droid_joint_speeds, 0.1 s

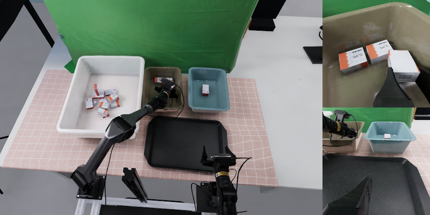R joints 1 -2 1 4 22 -4, 172 -286 139, 95 5 -31, 6 -100 1, 100. L joints -39 147 -121 57 22 -62, 573 -59 50, 81 -24 -54, -32 -94 -7, 37. Camera -142 -46 1029, 51 3 -86, 6 -100 1

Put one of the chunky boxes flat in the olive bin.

[0.00, 0.00, 0.00, 0.00, 0.00, 0.00, 0.00, 0.00, 0.01, 0.00, 0.10, -0.03, -0.08, 0.51]
